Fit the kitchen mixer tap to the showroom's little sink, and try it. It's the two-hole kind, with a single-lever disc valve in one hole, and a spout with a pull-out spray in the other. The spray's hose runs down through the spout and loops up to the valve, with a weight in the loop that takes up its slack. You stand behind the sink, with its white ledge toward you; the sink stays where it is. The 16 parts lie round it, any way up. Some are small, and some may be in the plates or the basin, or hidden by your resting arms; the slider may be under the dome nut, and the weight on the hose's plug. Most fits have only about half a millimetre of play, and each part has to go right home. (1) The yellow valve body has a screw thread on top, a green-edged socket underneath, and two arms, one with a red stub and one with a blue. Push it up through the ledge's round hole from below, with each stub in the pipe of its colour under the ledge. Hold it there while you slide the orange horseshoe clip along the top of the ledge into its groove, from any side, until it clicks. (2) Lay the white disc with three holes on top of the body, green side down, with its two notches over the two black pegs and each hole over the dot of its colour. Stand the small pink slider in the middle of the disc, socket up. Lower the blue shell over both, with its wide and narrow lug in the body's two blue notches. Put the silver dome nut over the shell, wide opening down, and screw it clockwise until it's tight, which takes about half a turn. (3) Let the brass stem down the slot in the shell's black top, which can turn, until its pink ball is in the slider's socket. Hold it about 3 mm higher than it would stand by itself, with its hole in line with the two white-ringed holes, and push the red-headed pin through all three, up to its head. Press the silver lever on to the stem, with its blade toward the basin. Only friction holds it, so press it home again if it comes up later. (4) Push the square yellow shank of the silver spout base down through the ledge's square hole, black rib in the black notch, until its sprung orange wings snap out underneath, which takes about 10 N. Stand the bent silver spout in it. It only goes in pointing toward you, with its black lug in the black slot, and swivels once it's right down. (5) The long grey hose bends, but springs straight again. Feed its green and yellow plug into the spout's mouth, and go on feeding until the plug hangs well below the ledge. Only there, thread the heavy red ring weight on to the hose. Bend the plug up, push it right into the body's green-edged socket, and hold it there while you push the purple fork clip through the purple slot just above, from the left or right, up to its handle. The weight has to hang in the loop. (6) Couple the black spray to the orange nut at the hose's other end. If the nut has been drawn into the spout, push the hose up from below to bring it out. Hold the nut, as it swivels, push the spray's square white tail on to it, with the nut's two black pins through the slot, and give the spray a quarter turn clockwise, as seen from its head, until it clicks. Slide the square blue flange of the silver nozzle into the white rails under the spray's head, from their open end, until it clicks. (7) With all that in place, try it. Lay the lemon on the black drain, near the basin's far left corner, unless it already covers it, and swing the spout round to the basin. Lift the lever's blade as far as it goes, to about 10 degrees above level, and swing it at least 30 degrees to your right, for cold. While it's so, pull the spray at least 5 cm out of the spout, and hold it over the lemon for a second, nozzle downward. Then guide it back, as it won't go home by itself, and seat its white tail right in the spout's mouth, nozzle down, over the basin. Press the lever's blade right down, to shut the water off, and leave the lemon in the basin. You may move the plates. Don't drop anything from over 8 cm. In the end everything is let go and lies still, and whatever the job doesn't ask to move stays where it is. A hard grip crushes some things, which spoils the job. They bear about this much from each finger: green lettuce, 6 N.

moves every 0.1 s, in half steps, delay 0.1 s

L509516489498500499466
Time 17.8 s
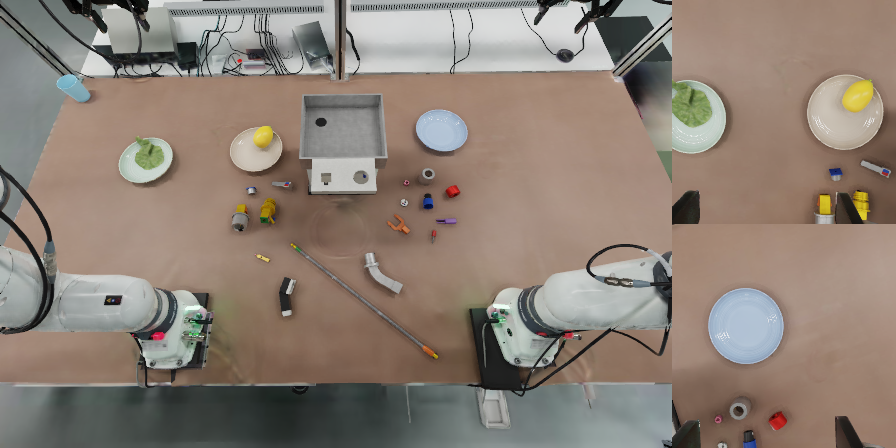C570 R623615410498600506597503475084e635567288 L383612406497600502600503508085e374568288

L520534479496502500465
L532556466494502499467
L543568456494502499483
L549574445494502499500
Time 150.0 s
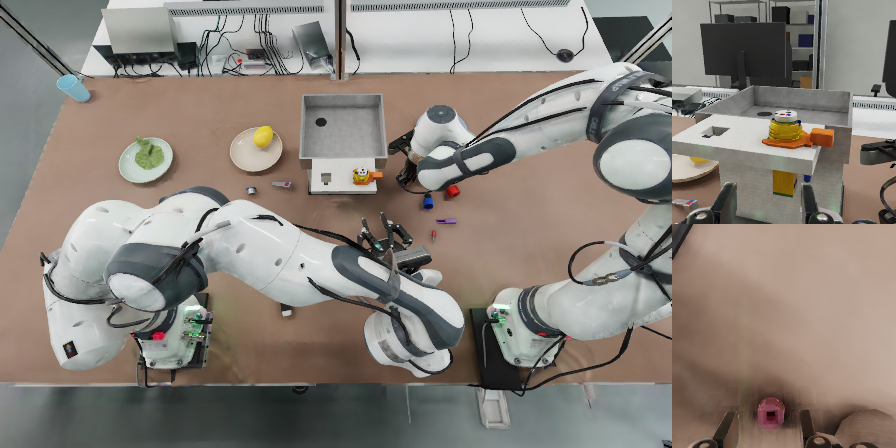C570 R563732375501600500581499558041e616583311 L522667317472518594596501528042e440603280

R500510500
R500508500
R499506502
R499504502
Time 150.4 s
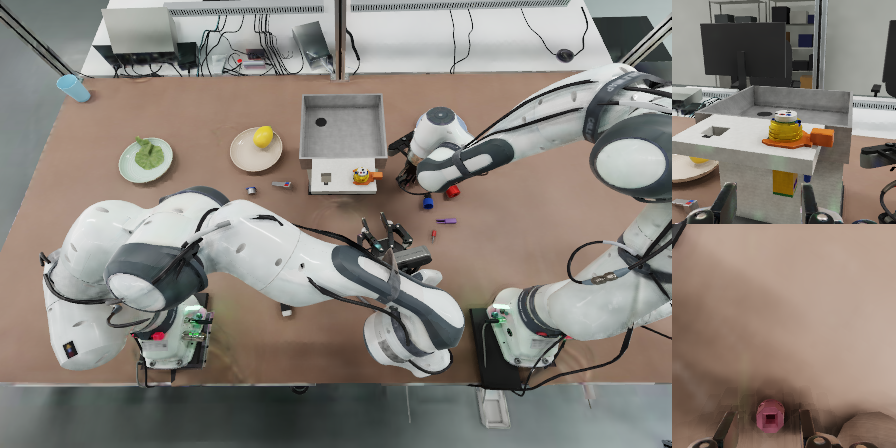C570 R564733375501600500581499558041e616583312 L522667317472518594596501528042e440603280

hold
hold
hold
R500502500500500500460
R500502500500500500460
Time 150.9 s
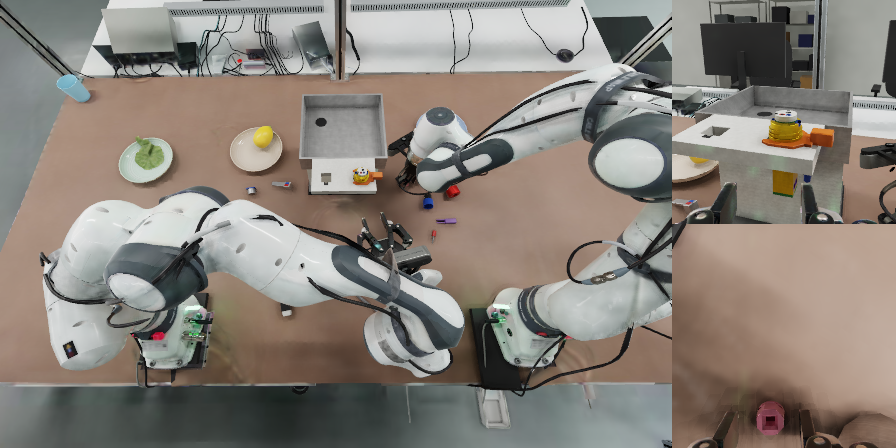C570 R563733375501600500581499558040e615583312 L522667317472518594596501528042e440603280

R500500500500500500460
R500500500500500500475
R500500500500500500484
R500500500500500500484
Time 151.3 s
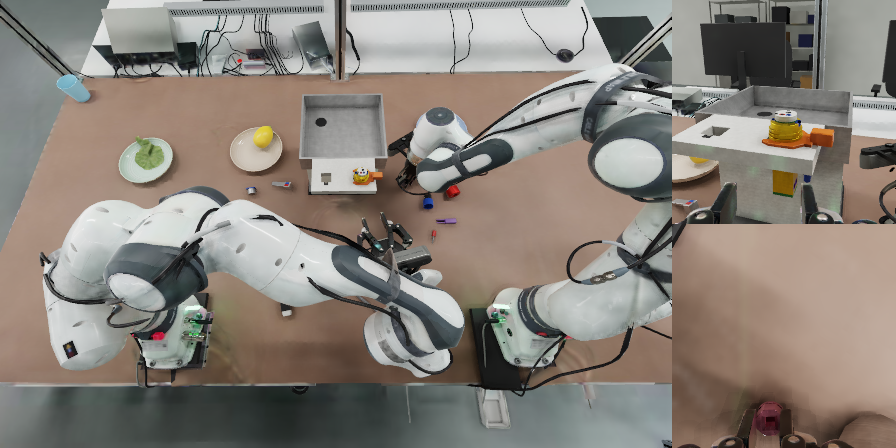C570 R563733375501600500581499558016e616583312 L522667317472518594596501528042e440603280

R500500500500500500484
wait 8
R501478498
R501456498
R509410493500502500490
R518368485498506499490
R526334472499512497490
R527366467498510499490
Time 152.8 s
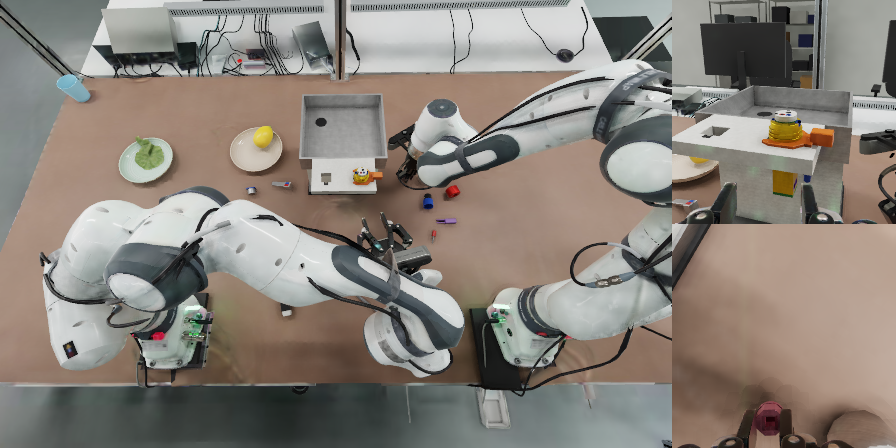C570 R563724377501600502582498557016e617580308 L522667317472518594596501528042e440603280

R531366453499512497490
R522368441497518498490
R512358437497524498490
R494346436498528499490
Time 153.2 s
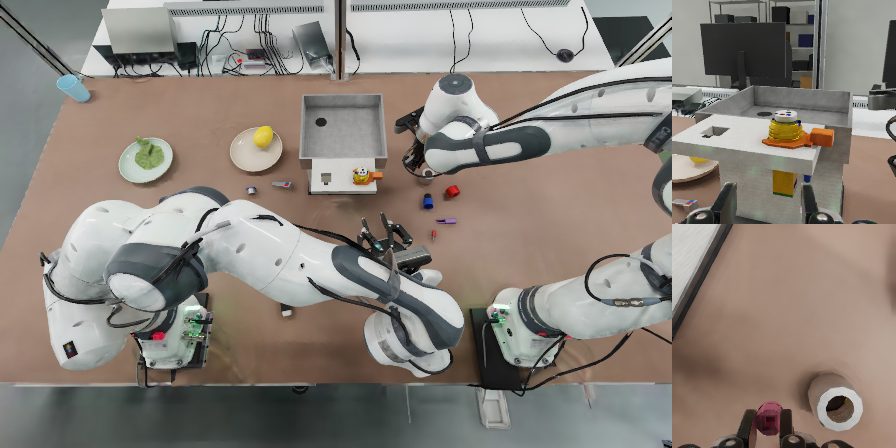C570 R564704376503600504586495551016e621571294 L522667317472518594596501528042e440603280

R482340433500530500490
R462344431499530502490
R445352428498530503490
R426364425497530505490
